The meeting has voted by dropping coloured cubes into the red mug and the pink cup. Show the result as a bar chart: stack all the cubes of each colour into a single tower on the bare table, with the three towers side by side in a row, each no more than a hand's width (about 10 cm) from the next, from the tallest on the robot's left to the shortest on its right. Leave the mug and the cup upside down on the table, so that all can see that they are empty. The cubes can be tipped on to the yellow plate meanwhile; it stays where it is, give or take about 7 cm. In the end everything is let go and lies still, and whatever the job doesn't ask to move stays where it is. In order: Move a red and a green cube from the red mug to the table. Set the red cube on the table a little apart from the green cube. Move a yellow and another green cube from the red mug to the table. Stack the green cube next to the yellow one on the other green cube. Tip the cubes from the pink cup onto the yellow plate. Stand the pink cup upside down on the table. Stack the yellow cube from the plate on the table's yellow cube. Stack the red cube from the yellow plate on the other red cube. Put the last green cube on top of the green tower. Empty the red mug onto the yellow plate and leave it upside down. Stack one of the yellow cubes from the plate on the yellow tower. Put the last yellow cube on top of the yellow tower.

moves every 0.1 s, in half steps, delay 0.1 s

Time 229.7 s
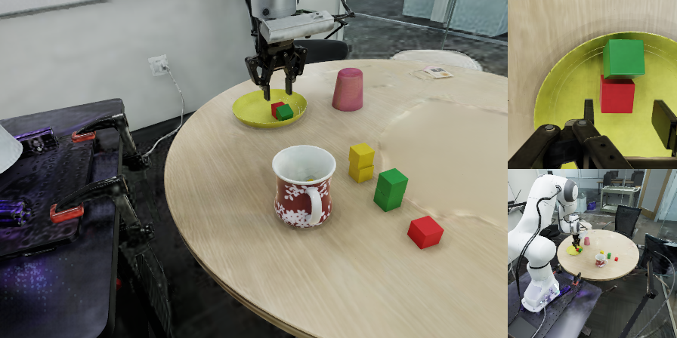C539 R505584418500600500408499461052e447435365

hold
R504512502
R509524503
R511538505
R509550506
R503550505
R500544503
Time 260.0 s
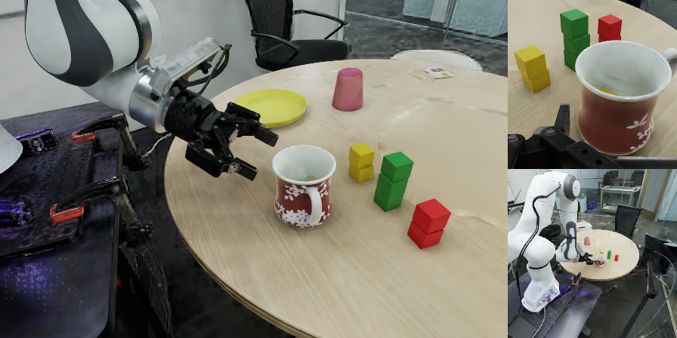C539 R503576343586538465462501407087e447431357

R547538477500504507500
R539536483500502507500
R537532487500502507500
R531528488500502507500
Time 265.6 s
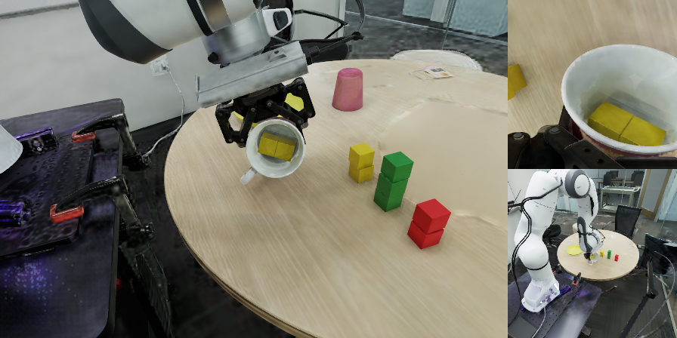C539 R502581356524597499403524499083e443425331

R509504538544530514490
R505504538545530512490
R502506538546530514490
R504508537545528512490
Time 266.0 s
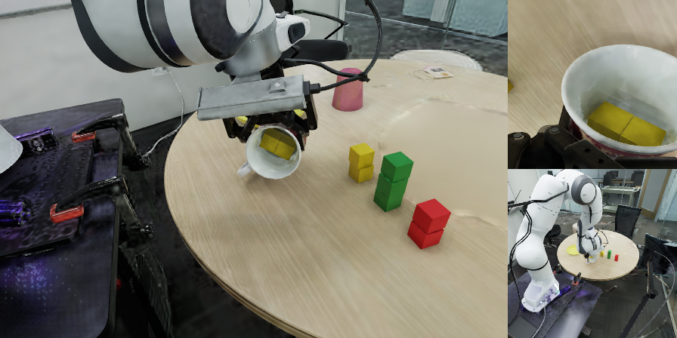C539 R501584361515597517403511522083e446430320

R508504529535520508490
R510508525526514506490
R512506524519510503490
R515506526518508502490
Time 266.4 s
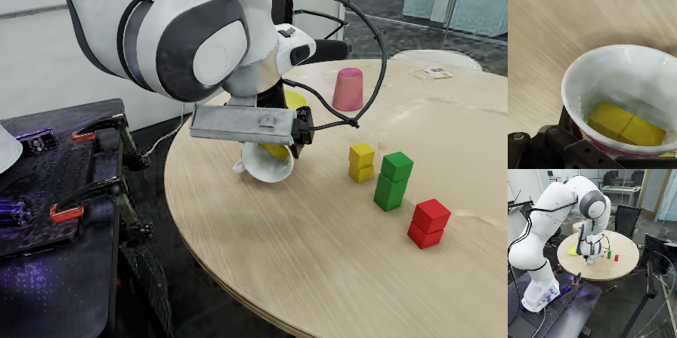C539 R500586363513595529406503533083e445436307

R519506523516508501490
R522506521514508500490e507530475
R521508520514508500490
R521502517513506498490
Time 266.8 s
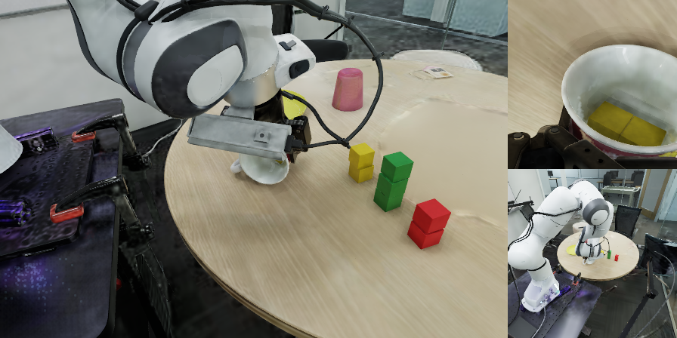C539 R499589365511593535407497538083e446440302

R522500514509502499490
R520498511506500498490
R520498511
R518498509
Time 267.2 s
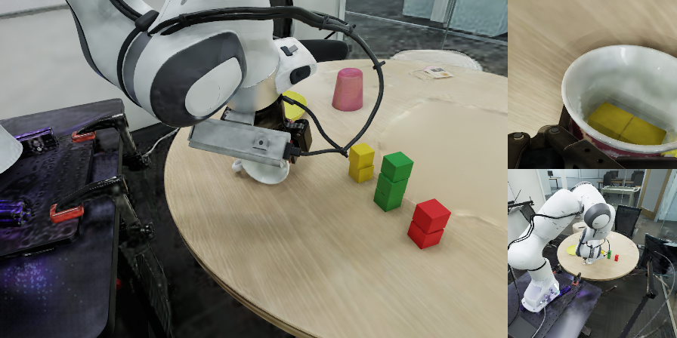C539 R500589366512592538408496540083e446443300

R517498507
R515498507
R509496503
R506496501
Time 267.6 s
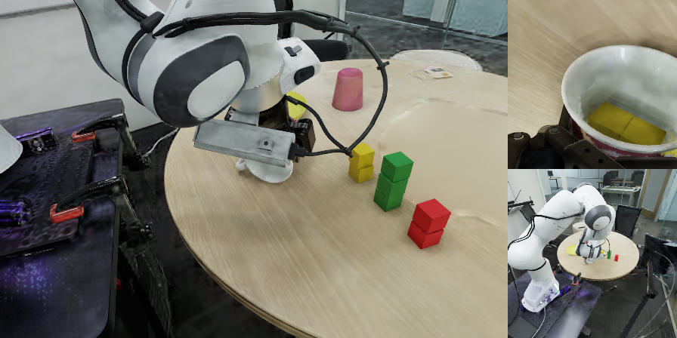C539 R501589367512591539408496539083e447444299

R502496499
R499498496
R497500495
R497498495
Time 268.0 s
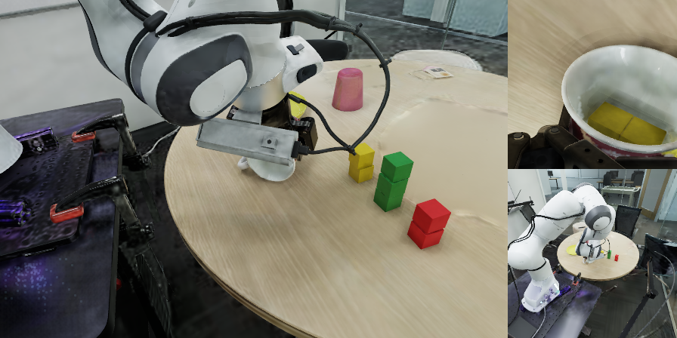C539 R502589367513591539408496539083e447444299

R498498497
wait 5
R499498498499500498514
R499498498499500498505
R499498498499500498505
